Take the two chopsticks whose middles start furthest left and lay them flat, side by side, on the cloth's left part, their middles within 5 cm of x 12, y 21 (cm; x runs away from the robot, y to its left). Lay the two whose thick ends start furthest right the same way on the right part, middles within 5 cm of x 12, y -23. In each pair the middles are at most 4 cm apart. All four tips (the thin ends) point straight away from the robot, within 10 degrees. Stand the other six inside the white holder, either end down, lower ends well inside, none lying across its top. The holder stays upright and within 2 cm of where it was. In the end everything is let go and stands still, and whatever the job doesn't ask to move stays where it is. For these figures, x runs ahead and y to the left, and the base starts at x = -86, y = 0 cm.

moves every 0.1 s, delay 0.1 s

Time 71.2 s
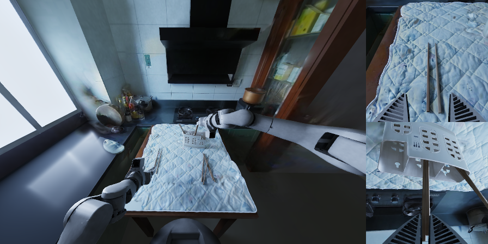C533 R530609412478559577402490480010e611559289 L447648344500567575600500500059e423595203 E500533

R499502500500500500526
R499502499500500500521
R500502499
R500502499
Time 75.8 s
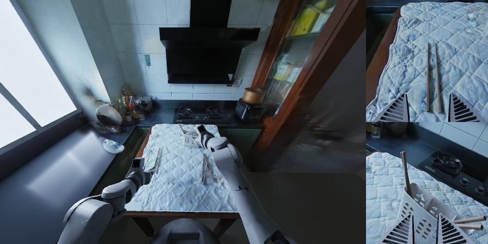C533 R522621390481551584588471538035e553605245 L447648344500567575600500500059e423595203 E500533

R492518483500508507500e493500472
R495517481500509507500e493499471
R498519479499510507500e493498471
R500521477498511508500e494497472
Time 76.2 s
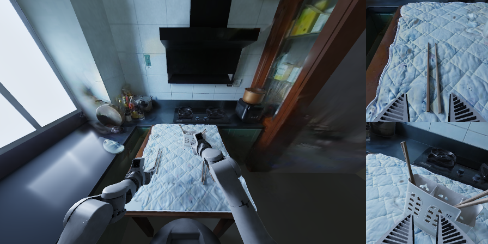C533 R520629383487550586594479526035e550605234 L447648344500567575600500500059e423595203 E500533

R504521474497512508500e494496473
R507522471496513507500e493495473
R508524469495513507500e493495475
R509525467493513507500e494494476
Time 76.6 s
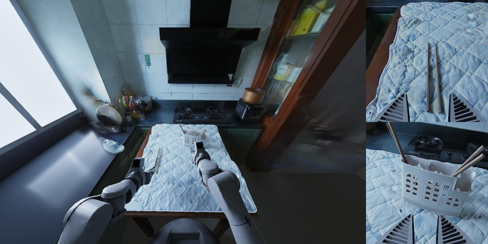C533 R523638372497554584599490510035e547604223 L447648344500567575600500500059e423595203 E500533

R510525465493513506500e494494478
R511524464493513505500e494493478
R510524462492512504500e495493480
R510523462491512504500e495493483
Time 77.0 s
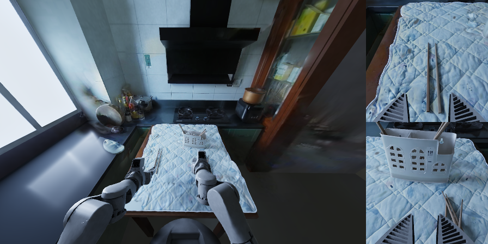C533 R527649358508563578600498492035e545601214 L447648344500567575600500500059e423595203 E500533

R509521464492511504500e495494484
R508518466493509503500e496494485
R506516468493508502500e497494487
R505514472494507502500e497495490
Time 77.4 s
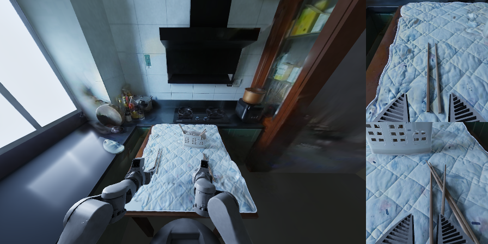C533 R531658343516572568597500478035e544599208 L447648344500567575600500500059e423595203 E500533

R504510478495506502500e497496492
R503507484496504501500e498497495
R501503491498502501500e499498497
R500501497e500499498
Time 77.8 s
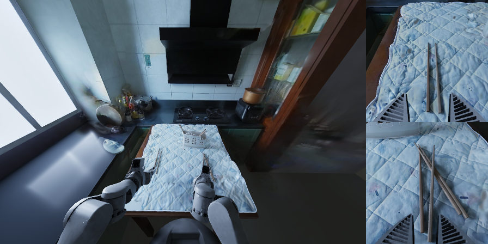C533 R533662335519576562596500471035e543597205 L447648344500567575600500500060e423595203 E500533

hold
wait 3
R502503504500499500500
R503507508500497500500
R503510511500495499500
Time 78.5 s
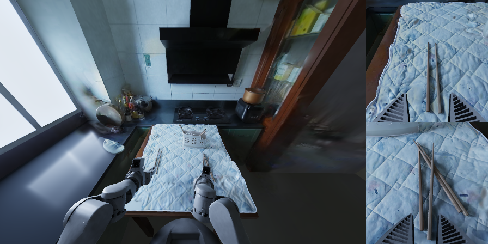C533 R533663335518577561596501472035e543597205 L447648344500567575600500500060e423595203 E500533

R503510511500494499500e496500504
R502506508500496500500e488496500
R498508501
R499510501
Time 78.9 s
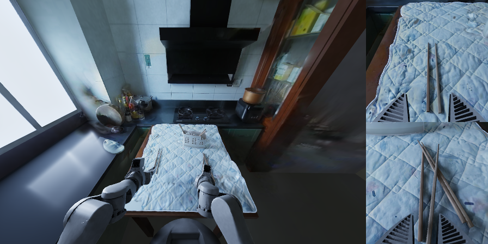C533 R534666339514577562597501477035e542598207 L447648344500567575600500500060e423595203 E500533

R501508501
R502504502e491496497
R502502503501500499466e491496497
R497503498500500500466
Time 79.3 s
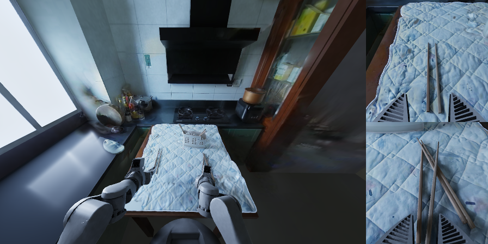C533 R535668340515576563597500477025e541597207 L447648344500567575600500500060e423595203 E500533

R498501499500500500485
R498500499500499500491
R499500500500499500491
R499501500500500500491
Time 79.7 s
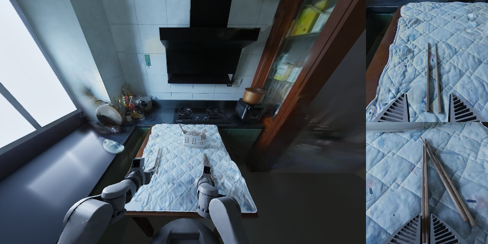C533 R534669340515576563597500477011e540597207 L447648344500567575600500500060e423595203 E500533

R498500505500497500491
R496499511500494500491
R496498515500492500491
R498498511500495499491
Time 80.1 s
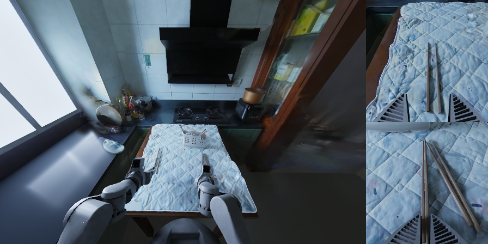C533 R533669342511577563598501482011e542598209 L447648344500567575600500500060e423595203 E500533

R499497511500491499491
R496498513500485500491
R501497511501489499491
R502497509501489499491
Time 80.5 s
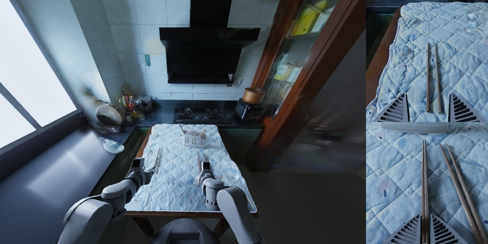C533 R531668346502577564600501496011e549602214 L447648344500567575600500500060e423595203 E500533

R499497508500485500491
R503475503500489499491
R503453498501495499491
R500465499
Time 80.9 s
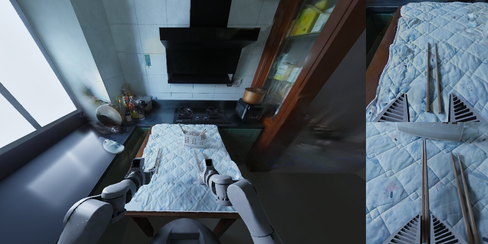C533 R531662347492577563599500512011e557604218 L447648344500567575600500500060e423595203 E500533

R500488501
hold
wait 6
R500492502506494497491
R500484504512489494491
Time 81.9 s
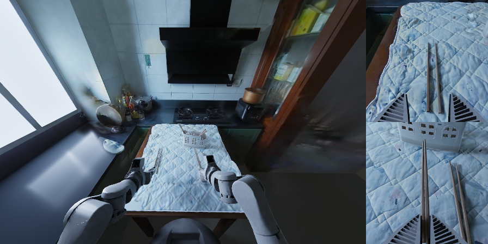C533 R531656347491575565599500514010e558604218 L447648344500567575600500500060e423595203 E500533

R502483504514488492491
R502484504514488491491
R501484505513488490491e556487494
R501484505513488489491e551485499
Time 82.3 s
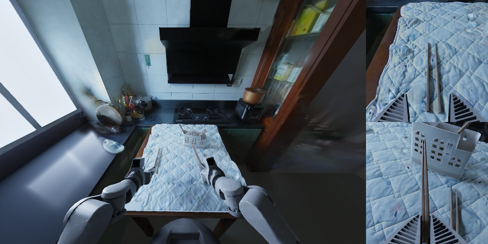C533 R531648350487563577595485528010e577601213 L447648344500567575600500500060e423595203 E500533

R503482508513489488491
R500482507513489488491
R499482508512489487491
R499482510511490486491
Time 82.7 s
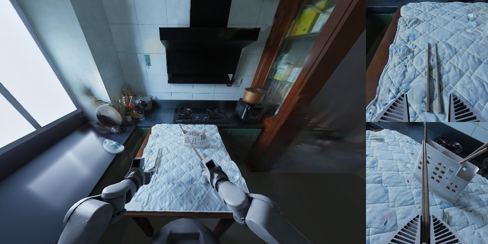C533 R532641353484550585585464537010e594596214 L447648344500567575600500500060e423595203 E500533

R500481512511491485491
R500480512511491484491
R501480513510492483491
R502481513509493483491
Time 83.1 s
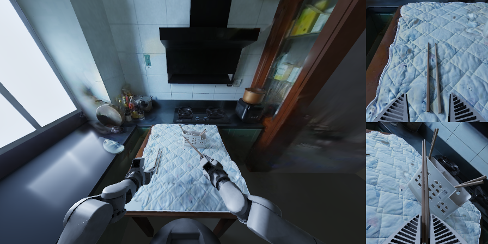C533 R531634357483541590570441540010e603592221 L447648344500567575600500500060e423595203 E500533

R502480514508493483491
R502480515508493482491
R502479516507493481491
R503478516506494481491
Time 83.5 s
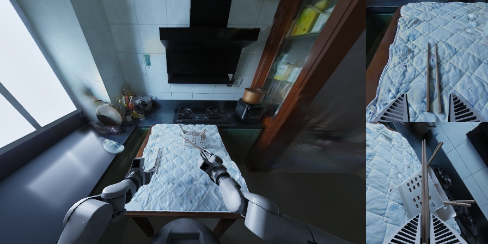C533 R531626362483535592545420539010e609589233 L447648344500567575600500500060e423595203 E500533

R504476518506494481491
R504476519505494481491
R505474521505494481491
R505472522505494481491
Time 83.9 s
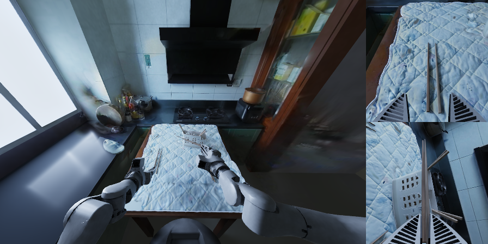C533 R531621366483535592522410538010e613585245 L447648344500567575600500500060e423595203 E500533

R505471523505494481491
R505469525505495481491e505480536
R505468526505495481491e504480532
R502480519502493480491
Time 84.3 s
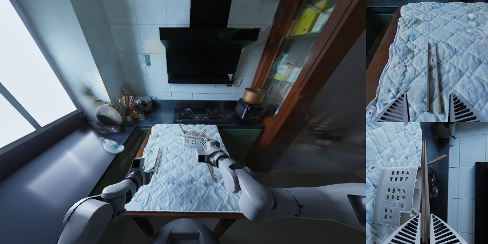C533 R532612373484536592489407535010e616575263 L447648344500567575600500500060e423595203 E500533

R503475522502493481491
R503472523502493481491
R502473522502492481491e506482511
R502475521502492481491e506485505
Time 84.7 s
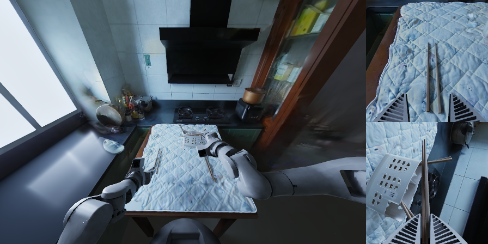C533 R532604380485538591465412531010e618566272 L447648344500567575600500500060e423595203 E500533

R503488514499492480491
R502484516499491480491
R503480519500490481491
R504478520500491481491
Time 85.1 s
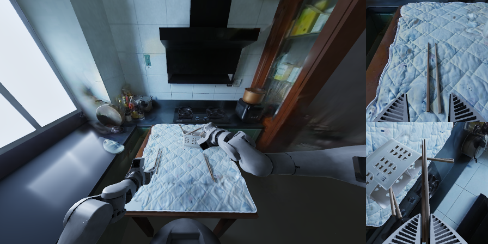C533 R532597386484543589439425526010e620559275 L447648344500567575600500500060e423595203 E500533

R504478519500491481491
R503478520501490482491
R504479520501489482491
R504479520500489482491
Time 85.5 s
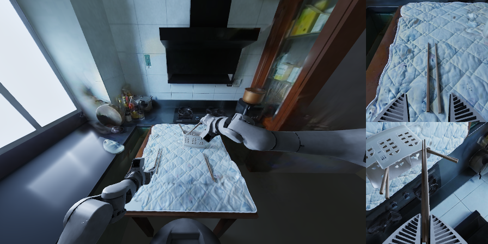C533 R532590393483548586419443516010e622549279 L447648344500567575600500500060e423595203 E500533

R503478520501489483491
R503478520502488483491
R502480520501488483491
R502479520501488483491
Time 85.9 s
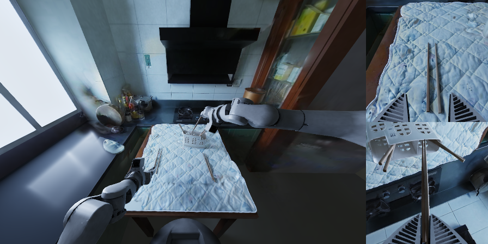C533 R533583400481552583407464501010e622540283 L447648344500567575600500500060e423595203 E500533

R501478520503487484491
R501480520503486484491
R501494512502492490491
R501506505501498497491
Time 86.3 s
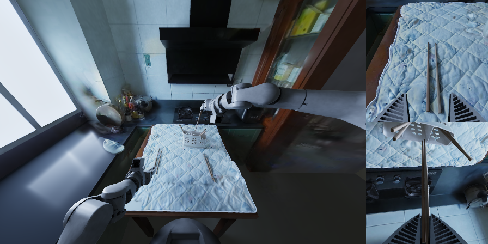C533 R533575408478554581403485484010e620534288 L447648344500567575600500500060e423595203 E500533

R499516500
R499520500
R499520500
R500520500
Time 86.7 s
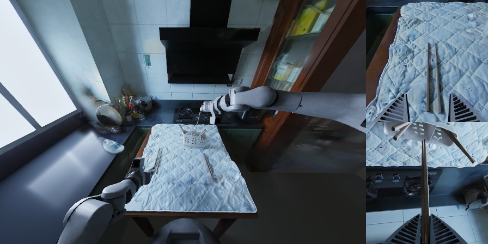C533 R532579409478553582403486482010e620535288 L447648344500567575600500500060e423595203 E500533

R500516500
R500516500
R499517500
R499520500e497513501
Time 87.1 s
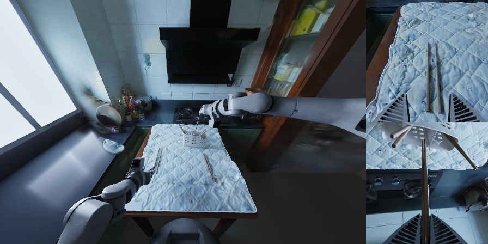C533 R532584409478553582403486482010e619537288 L447648344500567575600500500060e423595203 E500533

R499520500e497513500
R500523498
R500520499
R500516500
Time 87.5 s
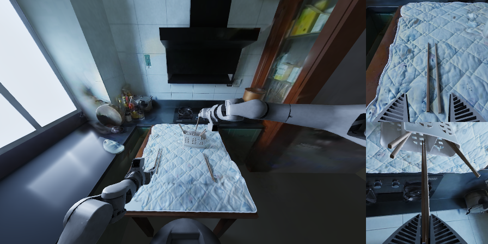C533 R531590409478553582403486482010e618541288 L447648344500567575600500500060e423595203 E500533

R500516500
R499518500
R499520499
R499520499
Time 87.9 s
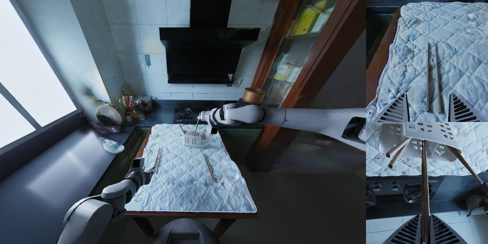C533 R530595409478553582403486482010e618543288 L447648344500567575600500500060e423595203 E500533

R499519499
R499519500
R500516500
R500517499
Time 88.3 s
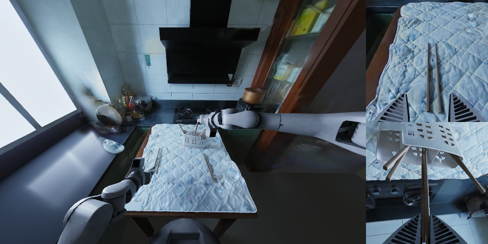C533 R530601410478553582403486482010e617546289 L447648344500567575600500500060e423595203 E500533

R500518499
R499520499
R499519499
R499519499
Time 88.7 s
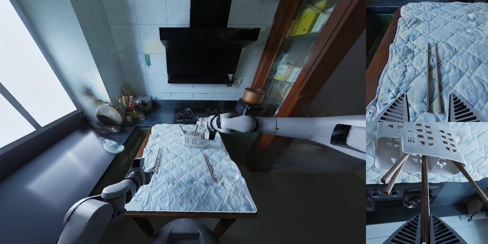C533 R529606410478553582403486482010e616548289 L447648344500567575600500500060e423595203 E500533

R499519499
R500517499
R500511499499500499519
R501506499499500499519
